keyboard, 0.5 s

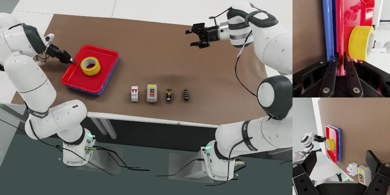R 245 730 737, -83 51 24, 48 86 -14, 87. L -452 934 719, 82 51 -27, 48 -86 -15, 12. Camera 988, 2 89 45, 100 -2 0

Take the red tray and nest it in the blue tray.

L> x12
